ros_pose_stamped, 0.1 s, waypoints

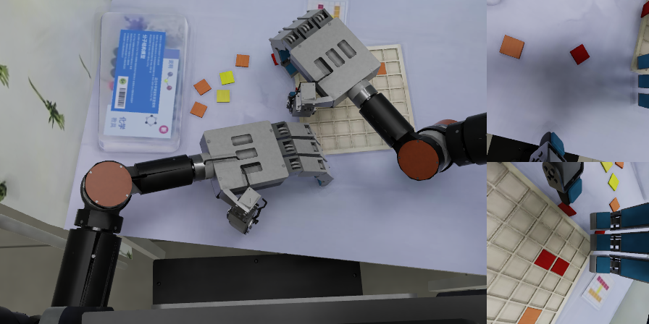R 494 -78 38, 8 2 -100, -100 -2 -8, 27, tips -101 -66 136, -95 -105 132, -70 -121 128, -43 -137 124. L 270 -2 34, -13 15 -98, 70 -69 -20, 142, tips -105 37 147, -155 201 129, -125 219 128, -94 234 127. Camera 85 36 907, 28 -1 -96, -4 -100 0
right_pose: {position: {x: 0.4941, y: -0.0777, z: 0.0385}, orientation: {x: -0.713, y: 0.700, z: -0.021, w: 0.035}}
right_gripper: {position: 0.0273}
right_thumb: {thumb_x: -0.1010, thumb_y: -0.0657, thumb_z: 0.1358}
right_index: {index_x: -0.0950, index_y: -0.1050, index_z: 0.1317}
right_middle: {middle_x: -0.0695, middle_y: -0.1214, middle_z: 0.1284}
right_ring: {ring_x: -0.0434, ring_y: -0.1366, ring_z: 0.1245}
left_pose: {position: {x: 0.2698, y: -0.0024, z: 0.0342}, orientation: {x: -0.918, y: -0.385, z: 0.029, w: 0.095}}
left_gripper: {position: 0.1415}
left_thumb: {thumb_x: -0.1049, thumb_y: 0.0368, thumb_z: 0.1469}
left_index: {index_x: -0.1547, index_y: 0.2015, index_z: 0.1293}
left_middle: {middle_x: -0.1250, middle_y: 0.2185, middle_z: 0.1281}
left_ring: {ring_x: -0.0940, ring_y: 0.2336, ring_z: 0.1273}

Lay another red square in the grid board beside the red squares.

right_pose: {position: {x: 0.4891, y: -0.0788, z: 0.0388}, orientation: {x: -0.705, y: 0.709, z: -0.017, w: 0.025}}
right_gripper: {position: 0.0320}
right_thumb: {thumb_x: -0.1011, thumb_y: -0.0657, thumb_z: 0.1358}
right_index: {index_x: -0.0950, index_y: -0.1049, index_z: 0.1317}
right_middle: {middle_x: -0.0695, middle_y: -0.1213, middle_z: 0.1283}
right_ring: {ring_x: -0.0433, ring_y: -0.1365, ring_z: 0.1244}
left_pose: {position: {x: 0.2705, y: -0.0017, z: 0.0341}, orientation: {x: -0.918, y: -0.384, z: 0.030, w: 0.097}}
left_gripper: {position: 0.1419}
left_thumb: {thumb_x: -0.1049, thumb_y: 0.0377, thumb_z: 0.1467}
left_index: {index_x: -0.1536, index_y: 0.1998, index_z: 0.1304}
left_middle: {middle_x: -0.1240, middle_y: 0.2170, middle_z: 0.1290}
left_ring: {ring_x: -0.0931, ring_y: 0.2321, ring_z: 0.1281}
